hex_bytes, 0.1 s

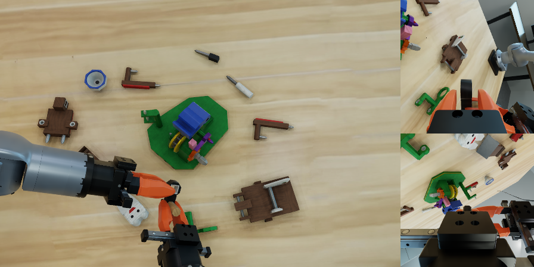R -53 596 59, -24 51 82, -86 -50 6, 14. L -60 583 88, 86 50 -7, 42 -79 -44, 25. Camera 756, 0 95 30, 100 0 0

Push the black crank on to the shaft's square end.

800800800800800800FFF8057FE7B48237FC808B6B
